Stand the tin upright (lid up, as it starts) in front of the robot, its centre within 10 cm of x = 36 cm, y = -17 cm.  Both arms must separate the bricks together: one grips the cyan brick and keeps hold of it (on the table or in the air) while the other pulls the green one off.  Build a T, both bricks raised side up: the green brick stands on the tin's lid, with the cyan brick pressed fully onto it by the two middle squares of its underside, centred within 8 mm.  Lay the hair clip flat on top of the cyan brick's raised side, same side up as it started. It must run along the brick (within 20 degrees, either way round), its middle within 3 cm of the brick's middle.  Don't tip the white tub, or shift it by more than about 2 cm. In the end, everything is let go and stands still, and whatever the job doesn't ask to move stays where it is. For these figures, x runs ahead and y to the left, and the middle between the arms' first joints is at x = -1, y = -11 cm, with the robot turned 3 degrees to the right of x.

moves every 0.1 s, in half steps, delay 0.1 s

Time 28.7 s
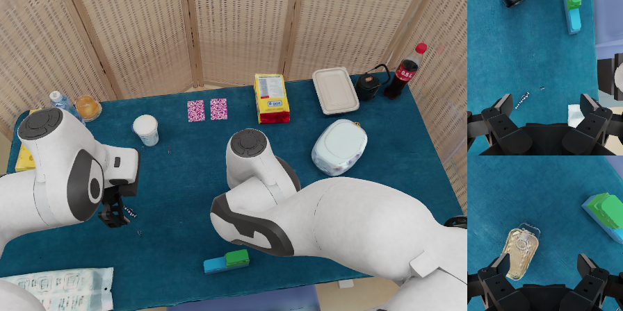C562 R508734334500600501448501415085e562600257 L444702322519598498501498400085e444607209

R496478421498444500477 L572578485500526456500
R496480421498444500477 L572578487500526456500
R496480421498446500481 L572580489498524455477
R496480423498446500490 L572582489495524457477
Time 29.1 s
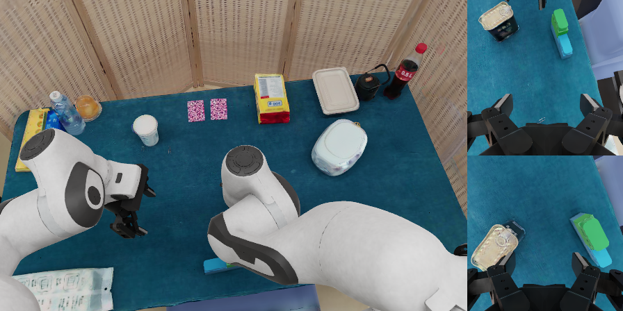C562 R506733324500600501473501404062e564600250 L455712319541591494488499401081e438605214

R499482441498460500500 L551564494496518469481
R501484446498464500500 L545568496495516475491
R503486448496464499500 L547572496495514475500
R501488448496464499500 L549576494495514475500
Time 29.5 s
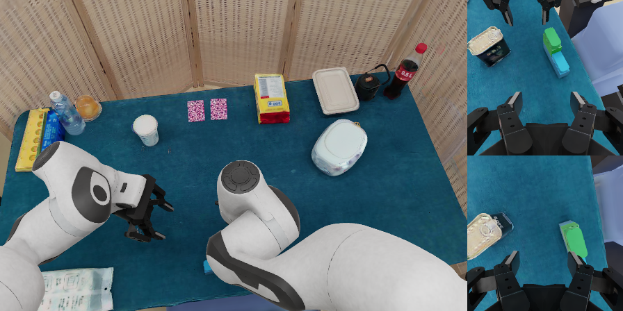C562 R505732318500600502490502401061e567600245 L461720317553584489480500402062e435602224

R501492448496464501500 L545586494495514479500
R500494450496466501500 L539588493496512483500
R502496454496470501500 L533582496496510487500
R503496462496476501500 L522568499497506492500
